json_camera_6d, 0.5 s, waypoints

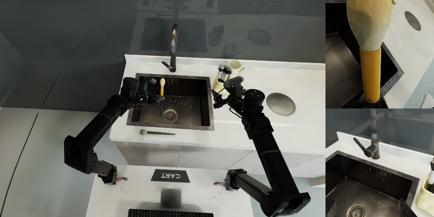R 258 -84 798, -40 -59 70, 91 -35 23, 65. L -8 -51 868, 83 -5 55, 54 23 -81, 13. Camera 912, 0 -51 -86
{"right": {"position": [0.258, -0.084, 0.798], "rotation": [-0.112, -0.730, -0.674, 0.908, -0.351, 0.229], "gripper": 0.065}, "left": {"position": [-0.008, -0.051, 0.868], "rotation": [0.088, -0.971, -0.221, 0.545, 0.233, -0.806], "gripper": 0.013}}

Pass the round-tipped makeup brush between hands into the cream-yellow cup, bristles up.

{"right": {"position": [0.184, -0.062, 0.755], "rotation": [-0.162, -0.667, -0.728, 0.747, -0.565, 0.351], "gripper": 0.066}, "left": {"position": [0.107, -0.066, 0.830], "rotation": [0.085, -0.594, -0.800, 0.049, 0.805, -0.592], "gripper": 0.000}}
